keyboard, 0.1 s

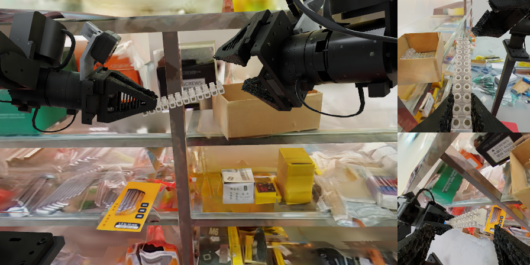R 51 66 414, -64 18 75, 59 74 32, 66. L -83 116 445, 98 20 8, 7 6 -100, 21. Camera 227, -1 36 93, 100 4 0

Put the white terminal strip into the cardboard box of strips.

R> x1 L> x21
